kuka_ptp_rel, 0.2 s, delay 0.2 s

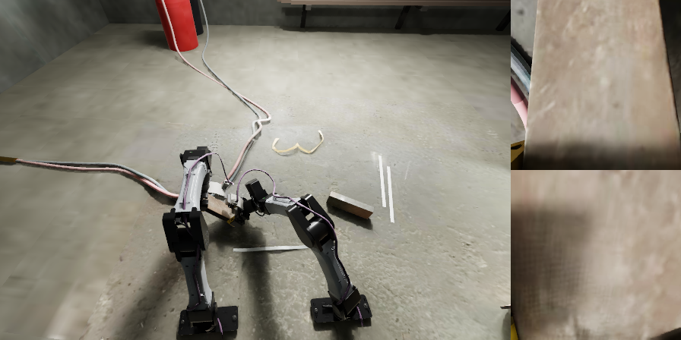R joints 32 134 86 -1 -48 -37, 385 158 35, -3 86 -50, 100 0 -6, 70. L joints -1 121 118 -90 -12 90, 393 258 163, -5 20 -98, -100 1 5, 70. Camera -61 61 898, 63 -3 -78, -7 -100 -2

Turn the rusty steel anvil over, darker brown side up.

R: PTP_REL {A1 -0.07, A2 0.40, A3 -1.23, A4 2.12, A5 -0.03, A6 0.35}
R: GRIP(29.0)
L: PTP_REL {A1 -0.61, A2 0.26, A3 -0.59, A4 0.24, A5 -0.51, A6 -0.74}
L: GRIP(29.8)
